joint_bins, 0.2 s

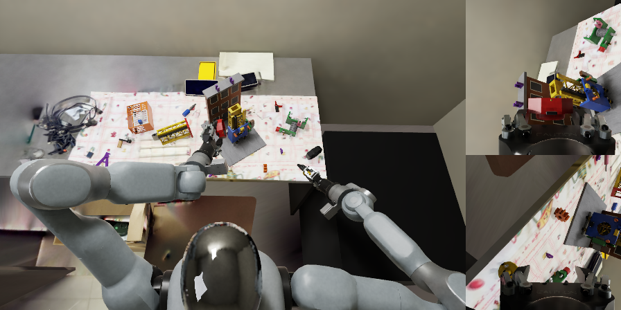R joints 29 -9 -87 118 -37 10 -7, 443 -311 111, 70 41 -59, 32 56 77, 74. L joints -86 -69 114 -130 -95 19 -42, 528 22 314, 85 -26 -46, -51 -22 -83, 65. Camera -1 -19 1221, 43 -1 -90, -2 -100 0

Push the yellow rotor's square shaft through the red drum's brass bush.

120 126 116 116 105 121 159 188 128 128 128 128 128 128 128 59
